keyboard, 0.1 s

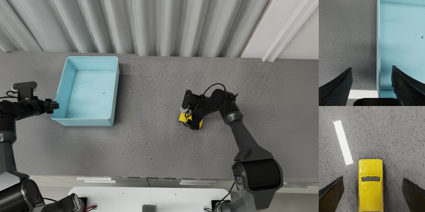R 134 756 346, -36 92 13, 34 0 94, 85. L -435 682 357, 4 82 57, 100 -7 3, 56. Camera 805, 1 89 46, 100 -1 0

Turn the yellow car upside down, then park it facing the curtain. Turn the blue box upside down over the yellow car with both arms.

R> s1 L> x1
